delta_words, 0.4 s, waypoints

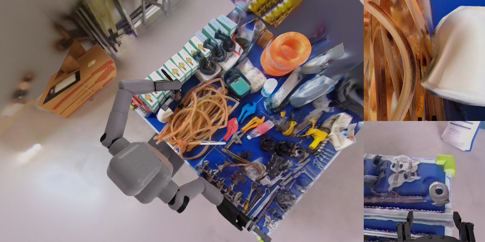R 520 1138 -608, 54 70 -47, -65 0 -76, 70. L -16 1183 270, 13 92 -36, -73 34 60, 17. Camera 1217, 0 99 13, 100 0 0

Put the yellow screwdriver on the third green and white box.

R right 0 L left 6 down 6 near 1 tipnear 5 ccw 1 tipright 10 close 5
